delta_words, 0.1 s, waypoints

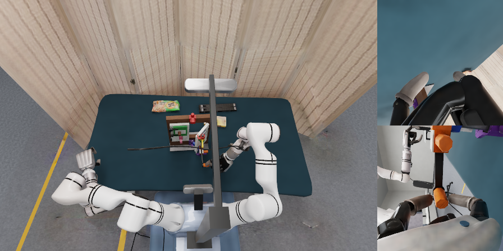R 103 1111 407, -95 19 -24, 16 98 11, 25, tips 14 95 118, 4 120 150, -8 78 94, -25 82 77, -43 76 77. L -496 1081 443, 33 76 56, -42 -41 81, 34, tips 20 93 120, 44 123 143, 34 75 79, 51 74 70, 61 80 51. Camera 1255, 0 86 51, 100 0 0

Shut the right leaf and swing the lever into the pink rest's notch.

R left 2 up 1 away 2 tipnear 1 ccw 1 close 25t500501498i500496499l500500500 L right 0 open 6t500500499i500499500
